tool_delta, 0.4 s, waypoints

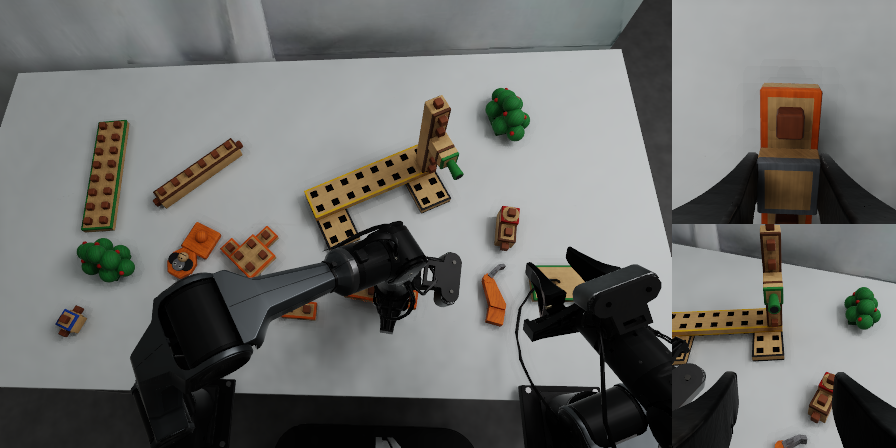R 234 610 177, -32 44 84, 94 4 34, 52. L 36 808 195, -1 100 -3, -19 -3 -98, 30. Camera 869, -7 93 37, 100 8 0

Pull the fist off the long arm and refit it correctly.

R500500500500500500501 L495502492500502458470
